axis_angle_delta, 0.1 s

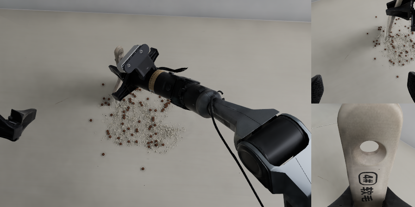R 431 113 156, 51 79 -34, 84 -54 3, 19. L 236 286 304, 62 -24 -74, -37 -93 0, 98. Camera -9 -11 835, 44 2 -90, 5 -100 0

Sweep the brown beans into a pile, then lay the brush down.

right position: 0.8 4.4 0.3; rotation: 0.66 0.04 -0.75 1.9; gripper: 0.0
left position: 0.0 0.0 0.0; gripper: 9.9
